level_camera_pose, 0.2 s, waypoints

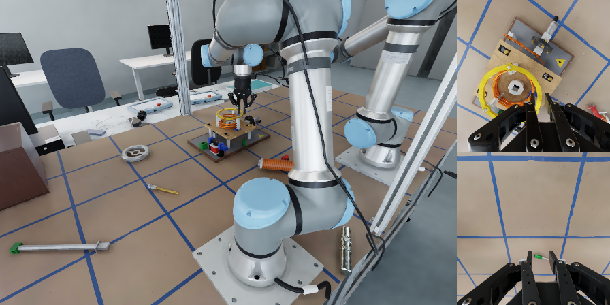R 410 422 1193, 26 94 22, -64 0 76, 34. L 57 412 1006, 0 100 0, 95 0 -31, 23. Camera 579, -1 54 84, 100 1 0
R603605548526594522436500576034 L514603501500600500595500469023

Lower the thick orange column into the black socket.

R603606548526594522436500576034 L515597501500600500595500469023
